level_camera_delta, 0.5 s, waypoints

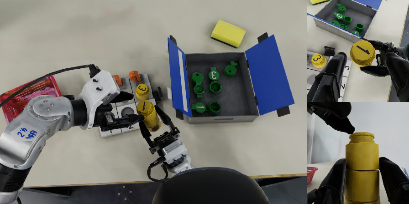R -11 523 205, -51 -47 73, 85 -13 51, 41. L -43 466 201, 80 50 32, 43 -12 -90, 44. Camera 682, 0 91 41, 100 0 0

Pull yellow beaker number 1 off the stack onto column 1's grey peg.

R500500500500500500459 L512514506496499502501
